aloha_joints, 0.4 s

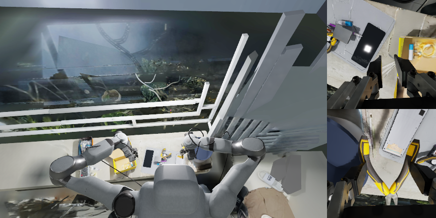R joints 39 49 -91 114 -24 27 -60, 393 -128 153, 13 2 -99, -27 96 -2, 65. L joints 129 21 -74 -114 5 -24 55, 344 257 157, -1 -22 -98, -46 87 -19, 20. Camera -83 39 1470, 56 2 -83, 4 -100 1
[2.245, 0.367, -1.293, -1.985, 0.091, -0.415, 0.951, 0.20, 0.686, 0.851, -1.586, 1.991, -0.413, 0.472, -1.051, 0.65]

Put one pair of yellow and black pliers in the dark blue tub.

[2.305, 0.492, -1.319, -2.019, -0.047, -0.057, 0.939, 0.29, 0.709, 0.767, -1.612, 1.893, -0.354, 0.548, -1.055, 0.24]
